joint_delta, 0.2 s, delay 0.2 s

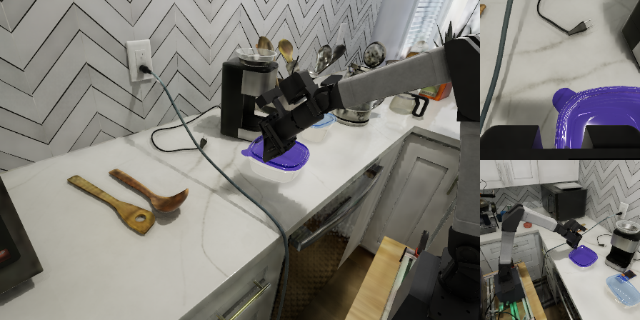R joints -7 110 77 -16 -11 -9, 476 -31 74, 67 11 -73, 12 -99 -3, 8. Camera 146 544 482, 50 -68 -54, -78 -63 7

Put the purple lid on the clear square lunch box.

R501501500500500500512
